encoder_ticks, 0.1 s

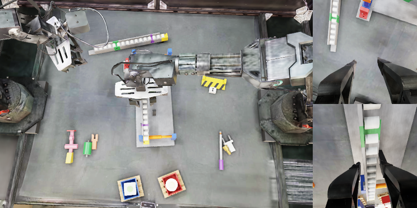R joints -4 33 -18 5 79 81, 8 25 76, -10 -5 -99, 7 -100 5, 31. L joints 24 -29 45 2 51 -4, 119 214 173, 17 -37 -91, -90 -43 1, 35. Camera -209 -11 784, 29 0 -96, 3 -100 1
2006,2424,1839,2108,2945,2968,31,2322,1716,2554,2075,2630,2008,35

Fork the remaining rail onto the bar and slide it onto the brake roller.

1999,2419,1840,2102,2941,2969,31,2322,1716,2554,2075,2630,2008,36
